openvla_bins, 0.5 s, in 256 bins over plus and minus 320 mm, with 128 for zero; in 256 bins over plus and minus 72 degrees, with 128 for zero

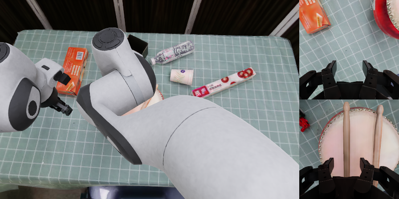R -87 -9 732, 0 36 93, 87 46 -18, 52. L -305 28 695, 0 35 94, 87 47 -17, 53. Camera 859, 1 -35 -94

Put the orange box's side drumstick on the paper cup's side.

128 129 132 128 128 128 158 128 128 128 128 128 128 159
